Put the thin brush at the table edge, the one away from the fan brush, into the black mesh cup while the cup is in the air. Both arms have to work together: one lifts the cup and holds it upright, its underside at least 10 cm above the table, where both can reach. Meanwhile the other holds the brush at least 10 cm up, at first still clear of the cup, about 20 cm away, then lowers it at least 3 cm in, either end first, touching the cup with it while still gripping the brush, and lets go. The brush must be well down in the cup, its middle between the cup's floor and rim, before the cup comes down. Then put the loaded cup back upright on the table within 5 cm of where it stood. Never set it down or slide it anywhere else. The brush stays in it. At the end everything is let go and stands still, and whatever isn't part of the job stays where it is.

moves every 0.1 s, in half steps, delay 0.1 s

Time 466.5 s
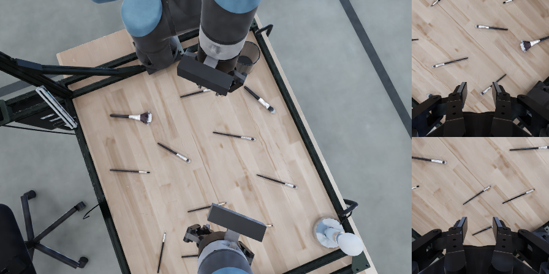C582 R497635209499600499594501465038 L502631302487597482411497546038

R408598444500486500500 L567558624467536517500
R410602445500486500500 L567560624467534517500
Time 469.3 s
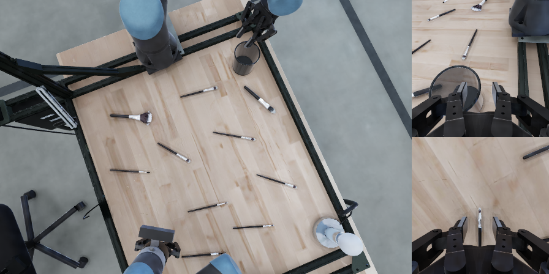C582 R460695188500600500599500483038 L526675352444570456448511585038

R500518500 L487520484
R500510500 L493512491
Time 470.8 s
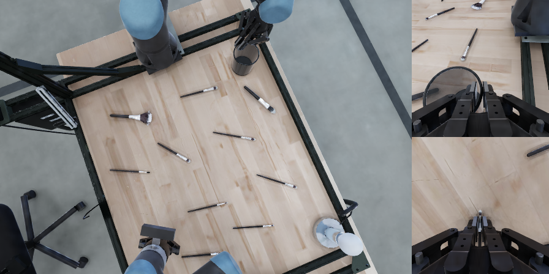C582 R460698188500600500599500483006 L524677350444570456448511585009

R499500502500500500494 L500500500500500500491
R499500502500500500494 L499500502500500500491
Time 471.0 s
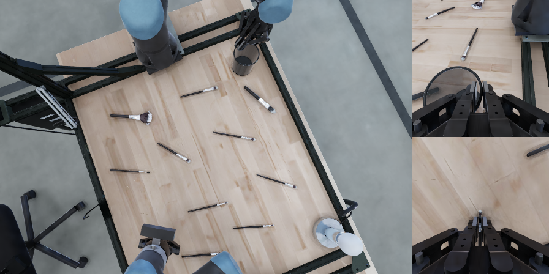C582 R460698188500600500599500483006 L525677350444570456448512585009

hold
hold
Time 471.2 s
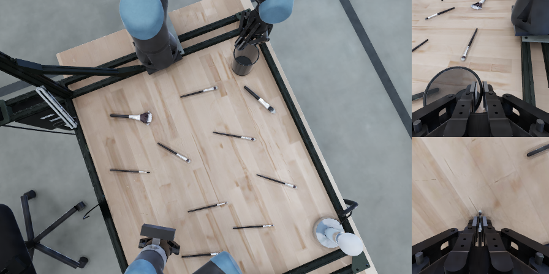C582 R460698188500600500599500483006 L525677350444571456448512585009

hold
hold
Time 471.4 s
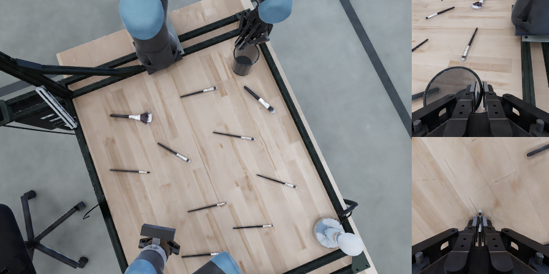C582 R460697188500600500599500483006 L525677350444571456448512585009

R500482500503502499494 L499490502
R500466500505502498494 L500482500
R499436502512502498494 L500466500
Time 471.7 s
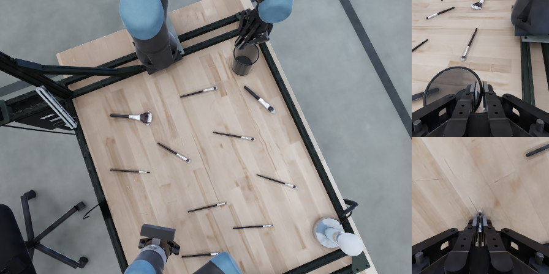C582 R460694188501600501598500482006 L524676350444570456448511585009

R500422504513500499494 L500458500
R507394516524502499494 L501444498
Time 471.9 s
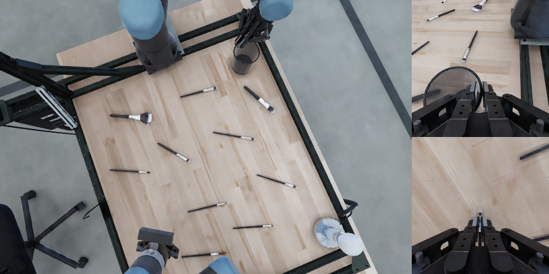C582 R460689188501600505598500482006 L524673350444570456448511585009

R514378525531504497494 L501438496
R524364542543506496494 L497428486
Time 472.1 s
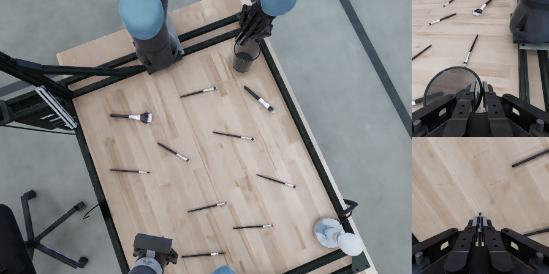C582 R461679190502599513598501481006 L524668350444570456448511585009

R530360553550506494494 L493424475
R540366568556508494494 L483426452
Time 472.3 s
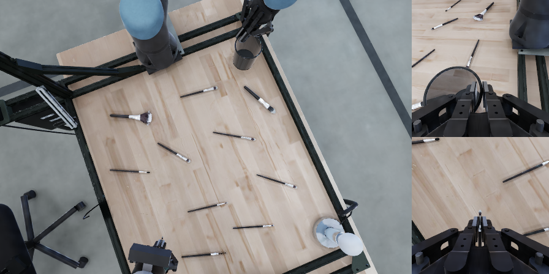C582 R464667194504596527598502479006 L523661348444570456448511585009

R544368574561508494494 L477430435
R550380580561508494494 L468444418
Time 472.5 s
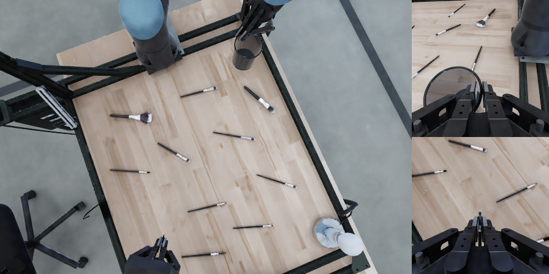C582 R469652203507587549597505477006 L521654341444571456448511584009

R550386580563508493494 L466454413
R554396582561508494494 L461470409
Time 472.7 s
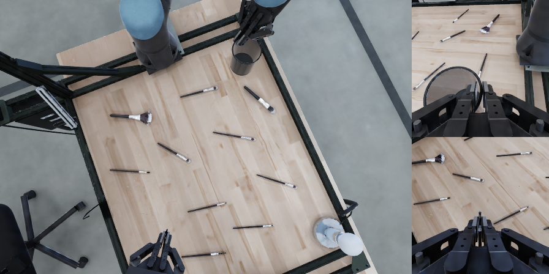C582 R472644209509579561597507476006 L518651336444571456448511584009

R554400582562508495494 L460478406
R555408582561508494494 L460486406
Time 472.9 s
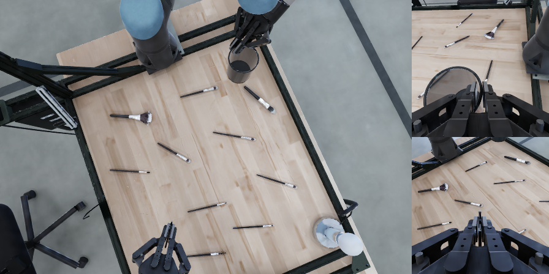C582 R477635216512566574596510476006 L515649328445571456448511584009

R555412582561510492494 L461490409
R556414581559510491494 L464492417
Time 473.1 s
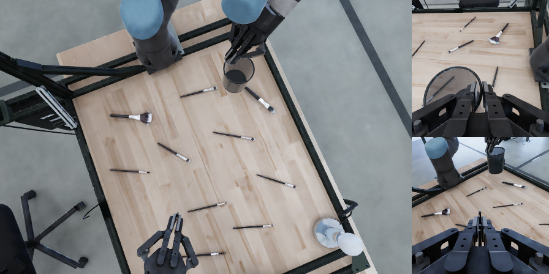C582 R483624225516545588596514475006 L511647318445571456448511584009

R557416579559508491494 L466494424
R550426569552508493494 L470494434
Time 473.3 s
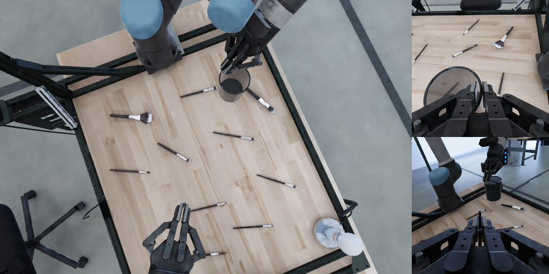C582 R486618231519532593596516475006 L509647312445571456448511584009

R544436563545506494494 L474494442
R532448549534506496494 L478496452
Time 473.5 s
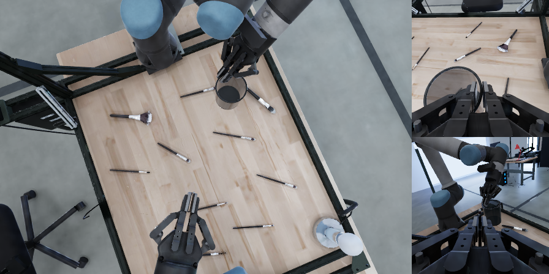C582 R491611238522515597595518476006 L506646306445571456448511584009

R529458540527504496494 L481496460
R515476521516502498494 L489498478
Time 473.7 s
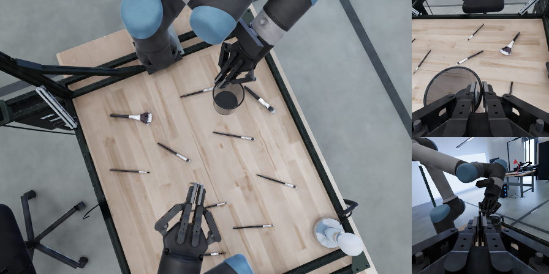C582 R493608240523508597595519476006 L505646303445571456448511584009

R507492509507502499494 L495498491
hold
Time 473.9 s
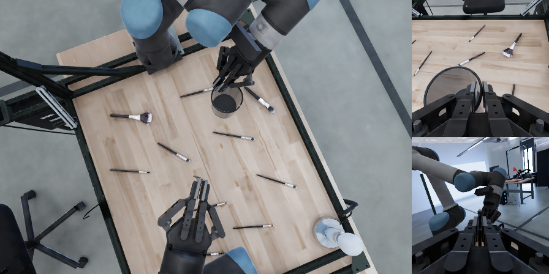C582 R494607241523505597595519476006 L504646303445571456448511584009

hold
hold
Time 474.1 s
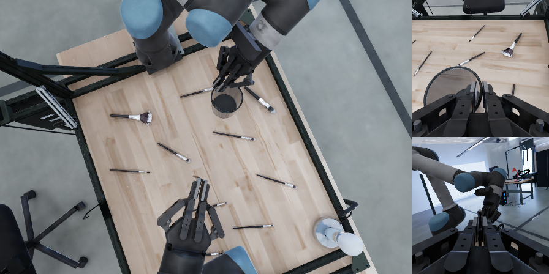C582 R494607241524505597595519476006 L504646302445571456448511585009

hold
R505498515
R510496528
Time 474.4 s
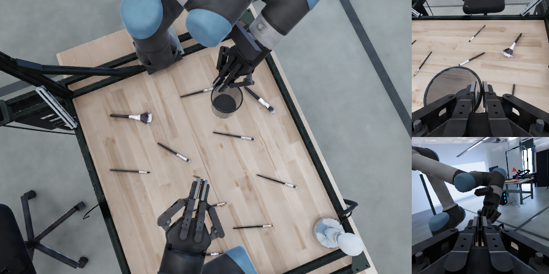C582 R494607242523505597595519476006 L504646302445571456448512584009

R517494543
R517496548
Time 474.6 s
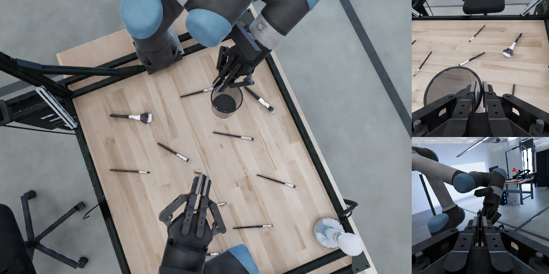C582 R495606245523505597595519476006 L504646302445571456448512584009

R522494558
R524494563
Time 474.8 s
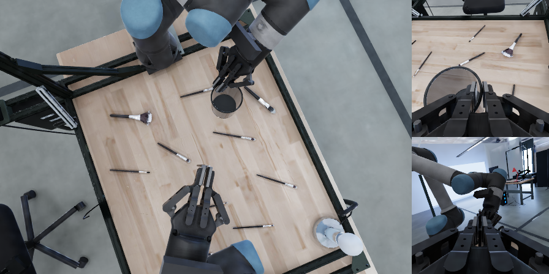C582 R498606252523505597595519476006 L504646302444571456448512584009

R529492574
R529492578
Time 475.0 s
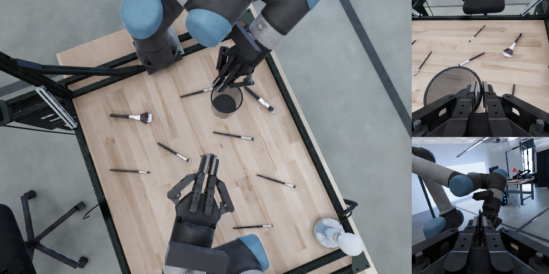C582 R499605256523505597595519476006 L504646302444571456448512584009

R533492591
R535492596
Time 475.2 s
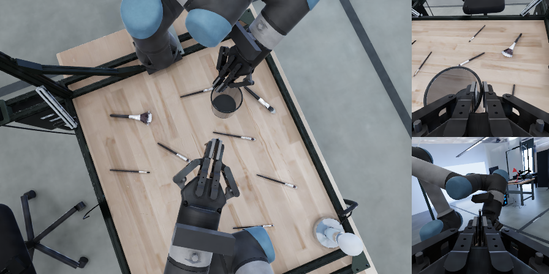C582 R502604264523505597595519476006 L504646302444571456448512585009

R539496606
R541498609
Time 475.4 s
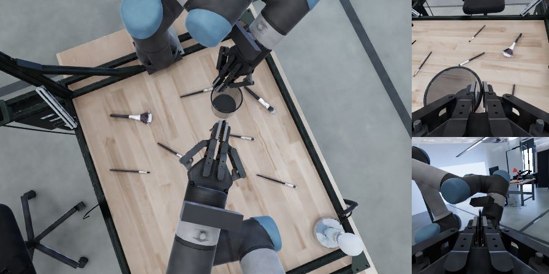C582 R506604276523505597595519476006 L504646302444571456448512585009

R540522604
R537542597
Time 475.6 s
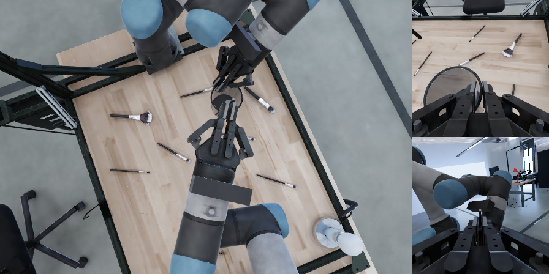C582 R509604283524505597595519476006 L504646302444571456448512585009

R524574559
R512588530
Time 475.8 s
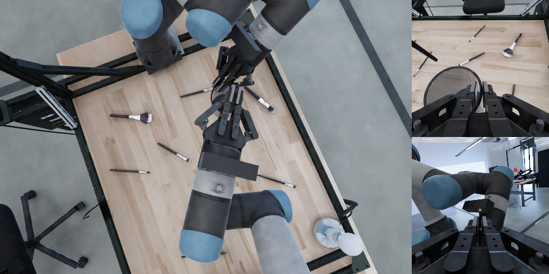C582 R512610290524505597595519476006 L504646302444571456448512585009

R501594503
R500588500
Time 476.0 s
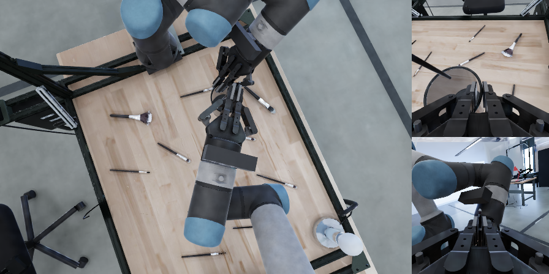C582 R512618291524505597595519476006 L504646302444571456448512585009

R500578496
R500572496
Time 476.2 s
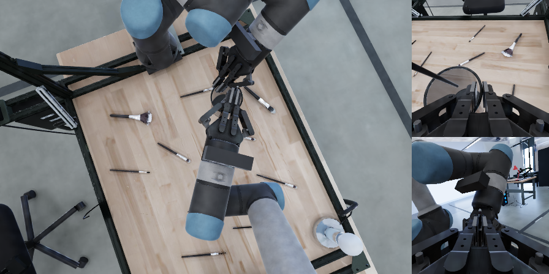C582 R512625290524505597595519476006 L504646302444571456448512585009

R499562497
R499556497
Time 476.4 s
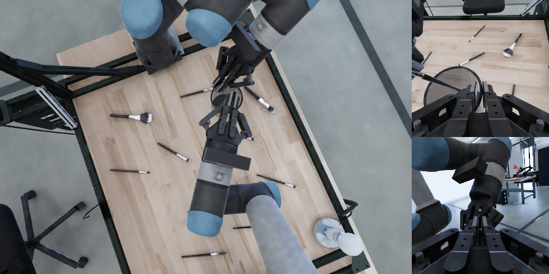C582 R512632290524505597595519476006 L504646302444571456448512585009

R499546497
R501540498
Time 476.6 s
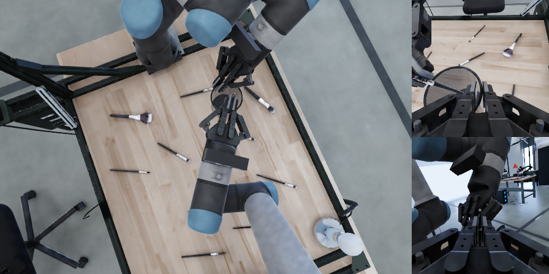C582 R512636290523505597595519476006 L504646302444571456448512585009

R501528498
R499522497
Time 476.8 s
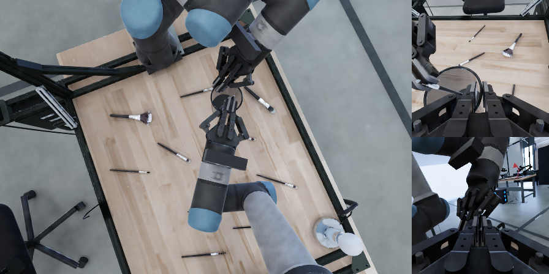C582 R512638290524505597595519476006 L504646302444571456448512585009

R499512497
R500508500
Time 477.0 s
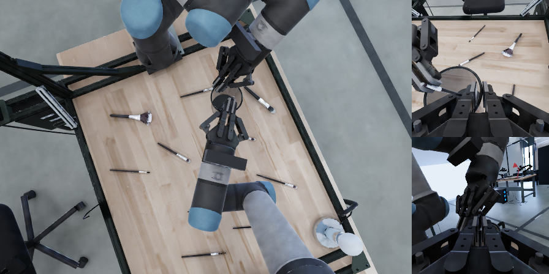C582 R512639290523505597595519476006 L504646302444571456448512585009

R500502500
hold
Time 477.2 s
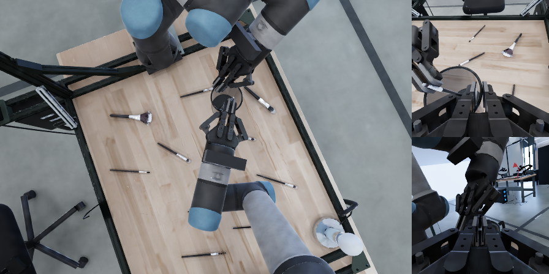C582 R512639290524505597595519476006 L504646302444571456448512585009

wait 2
R500504500
R500504500
R500504500
R500500500
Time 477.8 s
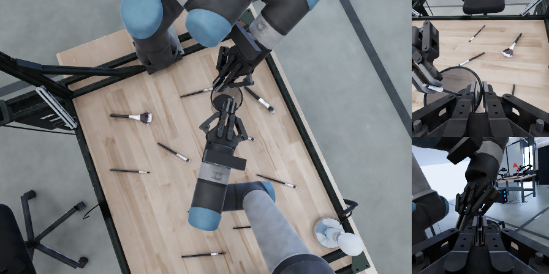C582 R512640290524505597595519476006 L504646302444571456448512585009

hold
R500498500
R500496500
R500494500
R500494500
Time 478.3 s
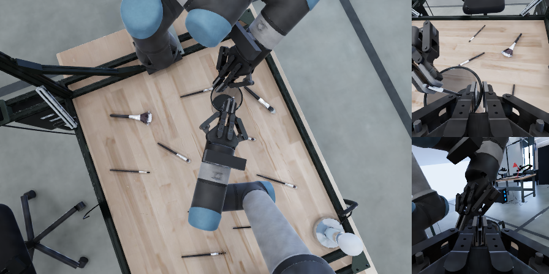C582 R512640290524506597595519476006 L504646302444571456448512585009

R500494500
R500494500
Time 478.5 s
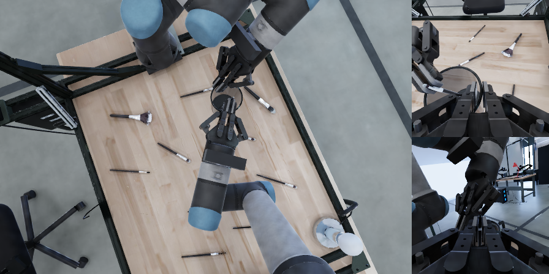C582 R512640290524506597595519476006 L504646302444571456448512585009

R500494500
R500496500
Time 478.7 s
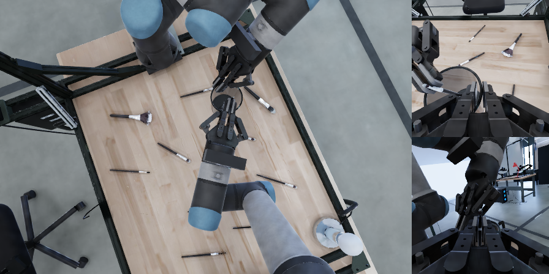C582 R512639290524506597595519476006 L504646302444571456448512585009

hold
hold
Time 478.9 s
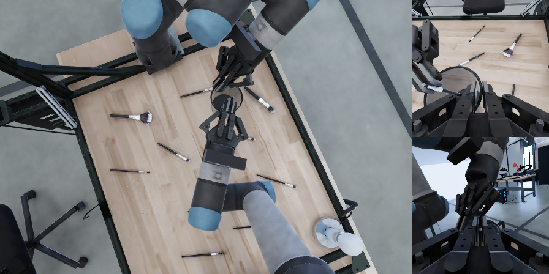C582 R512639290524506597595519476006 L504646302444571456448512585009

R500498500500500500520
R500498500500500500520
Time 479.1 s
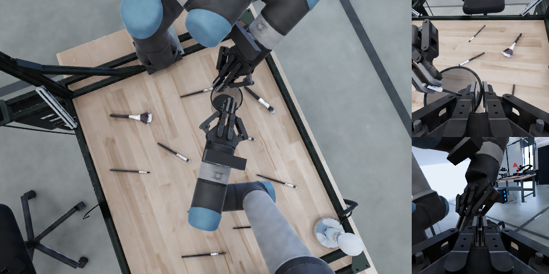C582 R512639290524505597595519476011 L504646302444571456448512585009

R500500500500500500520
R500500500500500500510
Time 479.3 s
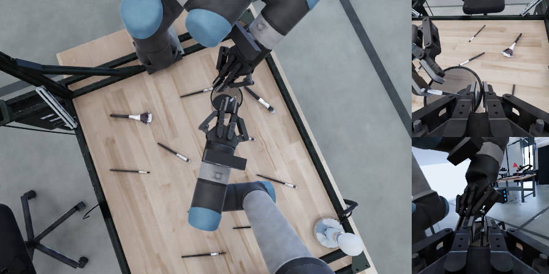C582 R512639290524505597595519476026 L504646302444571456448512585009

hold
hold
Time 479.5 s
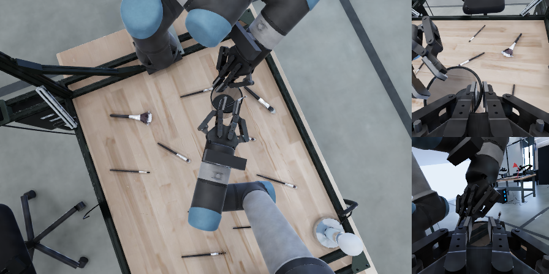C582 R512639290524505597595519476026 L504646302444571456448512585009

hold
hold
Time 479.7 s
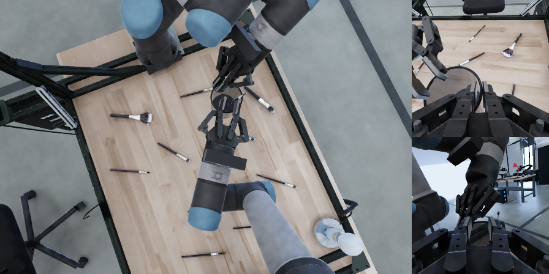C582 R512639290524505597595519476026 L504646302444571456448512585009

hold
hold
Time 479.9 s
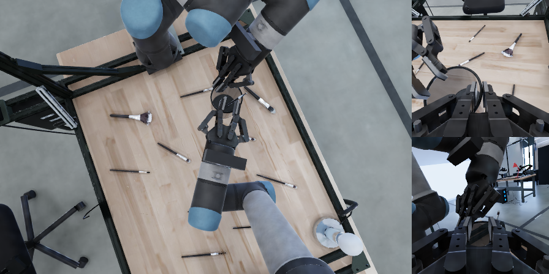C582 R512639290524506597595519476026 L504646302444571456448512585009

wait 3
R498498488
R495494474
R489488452 L504502510
R484484442 L510502523
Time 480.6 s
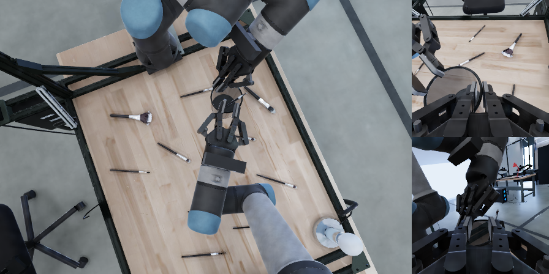C582 R511638286524506597595519476026 L504646303444571456448512585009

R480478421 L518504542
R478476409 L522504552
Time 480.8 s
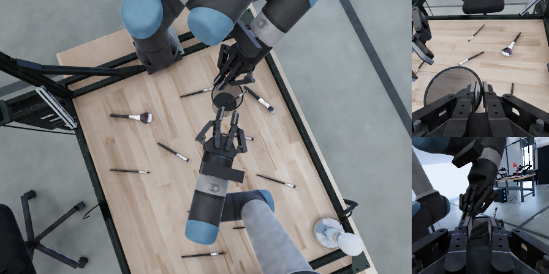C582 R510637280524506597595519476026 L506646306445571456448512585009

R477472400502500501540 L529506568
R478474405502500501540 L533508578
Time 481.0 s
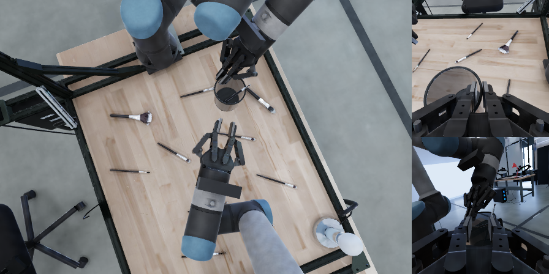C582 R508635271524506597595519476027 L508646311445571456448512585009

R481476419502500501540 L540510594
R484480431502500501540 L544512601
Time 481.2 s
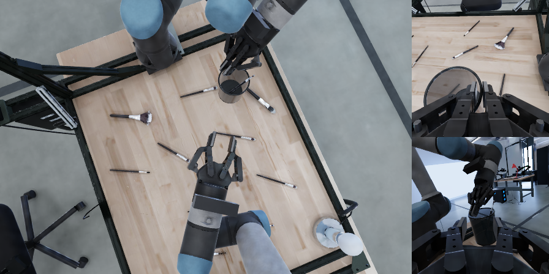C582 R506633263524506597595519476052 L511647319445571456448512585009

R491486462502500501533 L547520614
R496492483502500501520 L551528621
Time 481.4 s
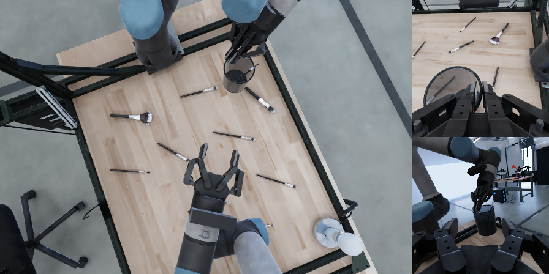C582 R505632259524505597595519476081 L517649331445571456448512585009

R498496499500500500507 L548546618
L543558608
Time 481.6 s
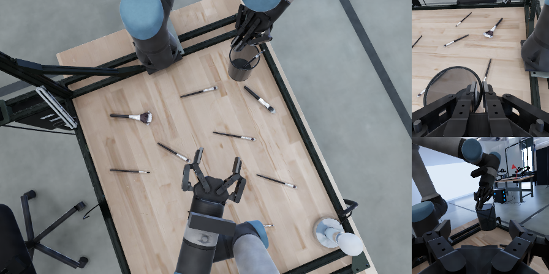C582 R505632258524505597595519476085 L520651339445571456448512585009

L528576576
L520586551
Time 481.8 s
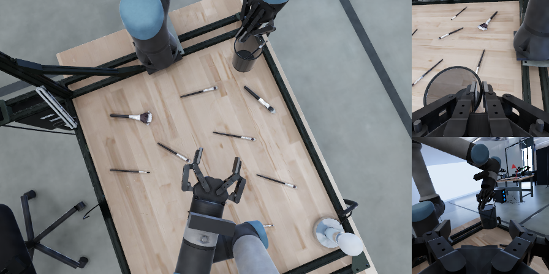C582 R504631258524505597595519476085 L524657347445571456448512585009

L508586523
L502580512
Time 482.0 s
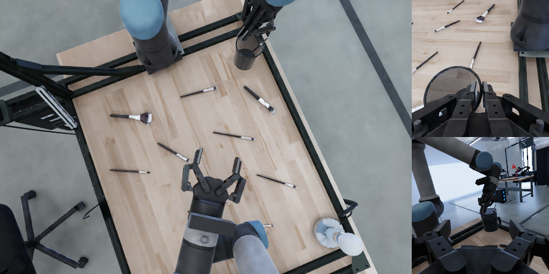C582 R504631258524505597595519476085 L525665349445571456448512585009

L496566505
L494556504
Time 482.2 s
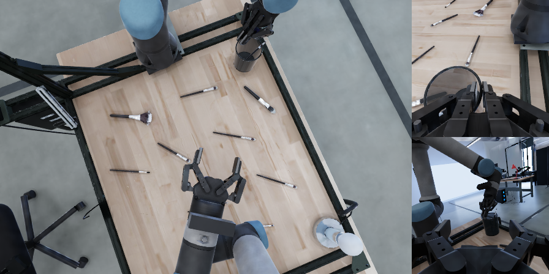C582 R504631258524505597595519476085 L525671350445571456448512585009

L494540504
L495530502
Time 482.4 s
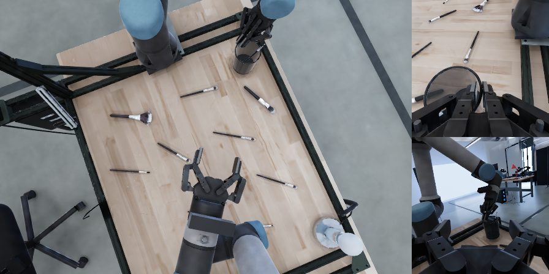C582 R504631258524505597595519476085 L525675350445571456448512585009

L495518502
L495510502
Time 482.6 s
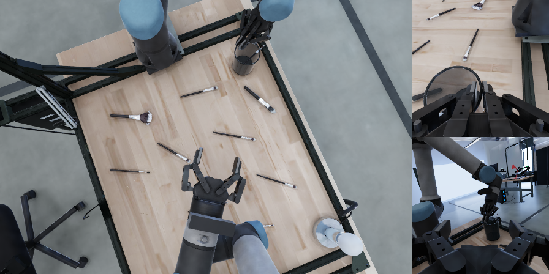C582 R504631258524505597595519476085 L525676350445571456448512585009

L495506502
L495504502
